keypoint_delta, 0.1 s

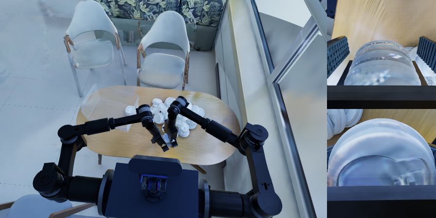R 68 1203 529, 0 100 -1, 41 -1 -91, 81. L 33 1206 514, 25 96 11, -42 1 91, 84. Camera 1296, 2 84 54, 100 -3 0

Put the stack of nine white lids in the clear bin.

R500500500502500495498500504 L508502503500500501499501501
